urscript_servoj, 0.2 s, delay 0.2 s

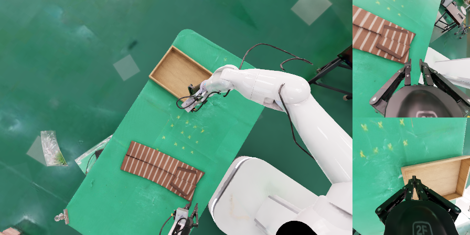R joints 98 -60 -79 42 -99 -59 20, 501 -288 57, 20 10 -98, 97 -19 18, 0. L joints -84 30 101 -77 44 43 -7, 211 146 74, -5 -64 -77, -87 -34 34, 26. Camera 443 -52 1244, 6 -9 -99, -83 -55 0
servoj([1.7129, -1.0492, -1.3794, 0.7299, -1.7301, -1.0272, 0.3555]) # right
rq_move(255) # right
servoj([-1.4747, 0.5228, 1.7593, -1.3398, 0.7713, 0.7564, -0.1157]) # left
rq_move(189) # left

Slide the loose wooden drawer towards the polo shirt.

servoj([1.6927, -1.1440, -1.4113, 0.6649, -1.7636, -1.0370, 0.3946]) # right
